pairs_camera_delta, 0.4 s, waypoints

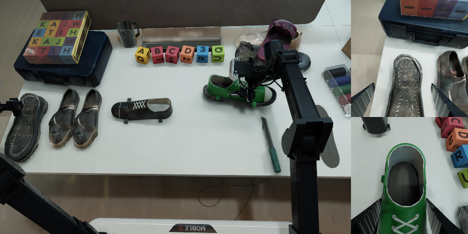R 215 -116 924, -64 21 74, 15 -91 39, 68. L -588 -47 883, 6 -31 95, 100 -4 -8, 87. Camera 853, -6 -47 -88

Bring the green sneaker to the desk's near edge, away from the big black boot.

R: position x=-4 y=-15 z=-17 rotation rx=+3.4 ry=-2.3 rz=+0.4 grip=-40 | L: position x=+3 y=-6 z=-7 rotation rx=+1.3 ry=-0.1 rz=+1.1 grip=+1
